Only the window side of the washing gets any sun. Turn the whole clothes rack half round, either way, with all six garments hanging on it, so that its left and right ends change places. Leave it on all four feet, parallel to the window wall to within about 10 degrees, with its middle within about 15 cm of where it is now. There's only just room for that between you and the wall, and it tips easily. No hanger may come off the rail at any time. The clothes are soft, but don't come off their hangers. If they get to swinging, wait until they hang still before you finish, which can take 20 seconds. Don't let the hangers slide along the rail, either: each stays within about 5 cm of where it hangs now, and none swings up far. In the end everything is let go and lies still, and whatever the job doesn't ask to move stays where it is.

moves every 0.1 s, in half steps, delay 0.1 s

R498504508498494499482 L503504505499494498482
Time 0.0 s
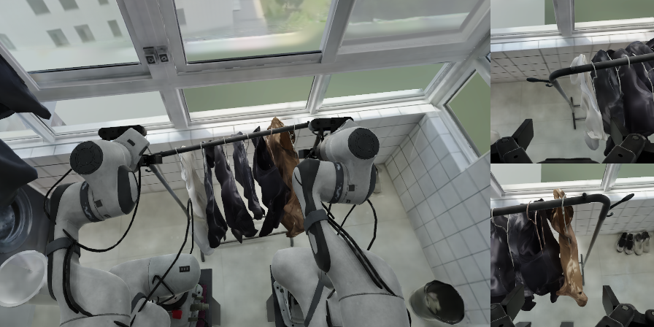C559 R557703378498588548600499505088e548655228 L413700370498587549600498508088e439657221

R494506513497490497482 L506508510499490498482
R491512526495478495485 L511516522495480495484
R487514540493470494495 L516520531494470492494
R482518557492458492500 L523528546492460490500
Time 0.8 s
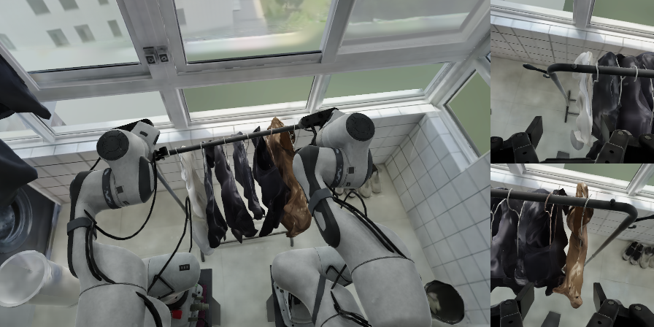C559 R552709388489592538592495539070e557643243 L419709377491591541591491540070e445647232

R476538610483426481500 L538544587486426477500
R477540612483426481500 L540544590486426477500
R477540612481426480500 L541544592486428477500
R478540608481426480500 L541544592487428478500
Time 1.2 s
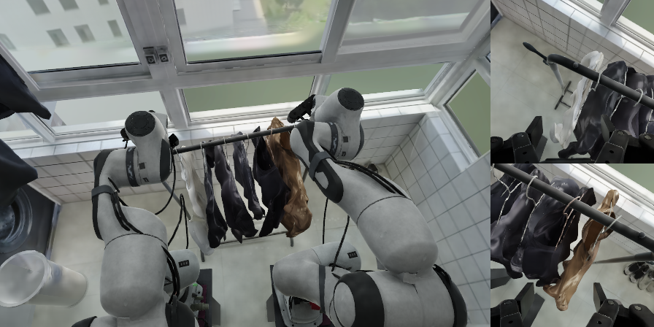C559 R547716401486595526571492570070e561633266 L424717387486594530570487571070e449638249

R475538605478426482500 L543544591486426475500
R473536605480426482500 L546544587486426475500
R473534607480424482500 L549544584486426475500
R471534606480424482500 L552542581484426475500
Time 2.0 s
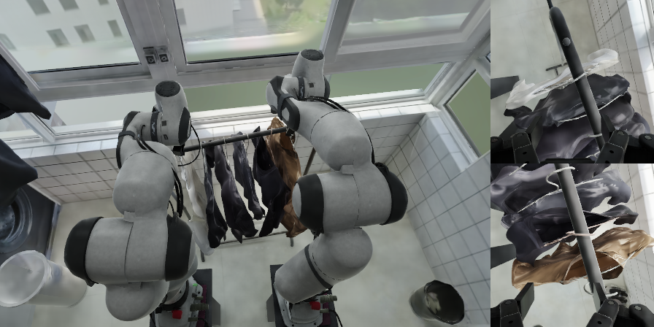C559 R539728426494600500508500600070e546631308 L437731406493599511507489599070e444629284

R483518570488452490500 L527520553487454486500
R485510554489464495500 L522512541490464491500
R486504542490472497500 L516506533491472493500
R490496528494482500500 L511500522494482498500
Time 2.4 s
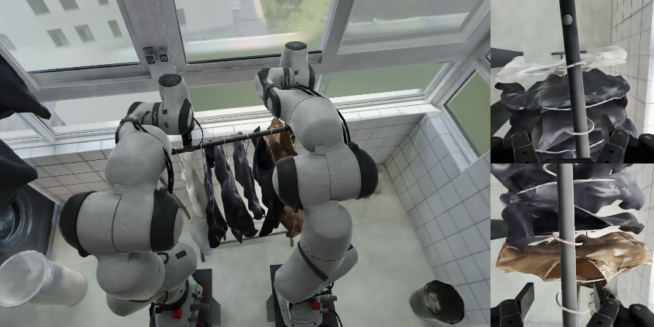C559 R537733435502600493483507598070e539636323 L442737413500600505482495598070e438630296

R493492517498490501500 L505494514496490501500
R495490509497494503500 L500490506497494503500
R495490503 L497486503
R496490501 L495486503
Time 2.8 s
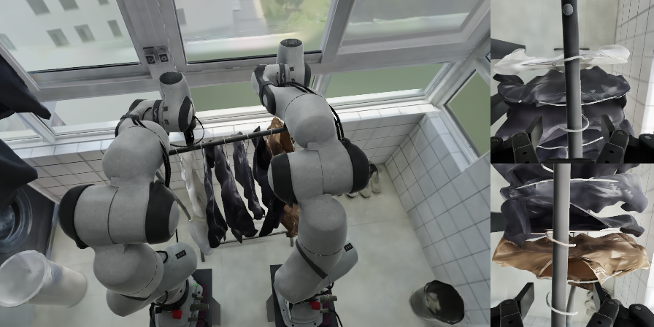C559 R536733437503600492480508598070e537638326 L443737415501600504479496598070e436630299

R498492501 L495486503
R498494501 L498488501
R498496501 L498494501
hold
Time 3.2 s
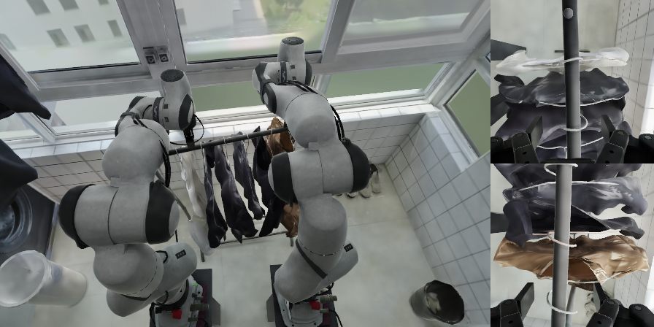C559 R536732437501600492479509597070e537638326 L443736415499600503478497597070e436630299

hold
hold
hold
hold
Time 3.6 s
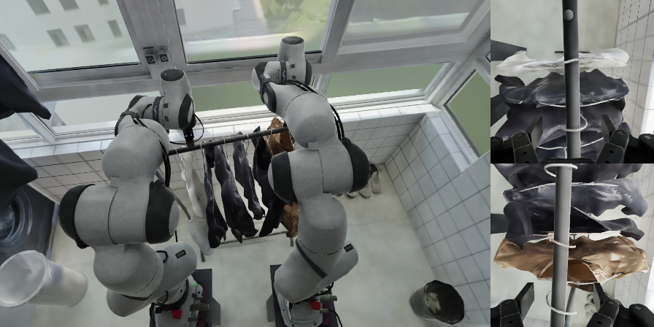C559 R536732437501600491479509597070e537638326 L442736415499600503478497597070e435630300

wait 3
R503516488502504501500 L492516500500504500500
R506534479500506500500 L484534500500506500500
R506560477502506501500 L485560500501506498500
R505580481502506499500 L487582503
R502584484504506499500 L493588504502504499500
R499582487504504499500 L495586505
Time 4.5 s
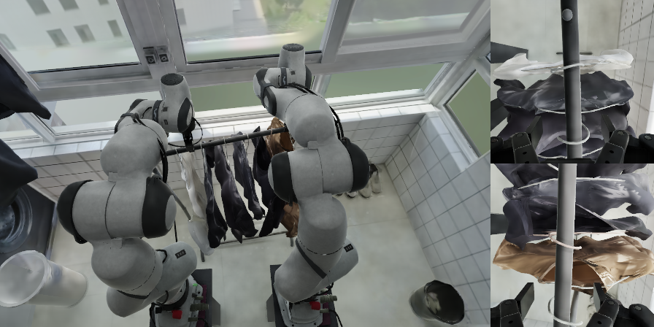C559 R537741435501599490479510597070e537639327 L440744414499600501480499598070e433631303

R498564491504504499500 L498568506
R498548493504504501500 L498550506
R497528497506504502500 L499530504506500500500
R498514499506504502500 L499516504506500500500
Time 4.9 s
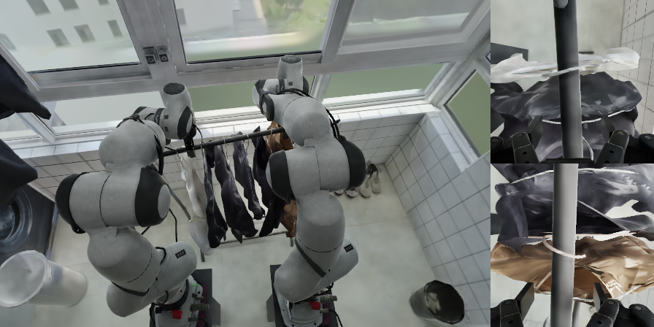C559 R537749434502599489480511597070e536640328 L440752415500600500480500598070e430632308

R498506499506502502500 L498506501506500502500
R498504499 L496504499506500502500
R497504497 L496504499506500502500
R497504497 L498504499506500502500
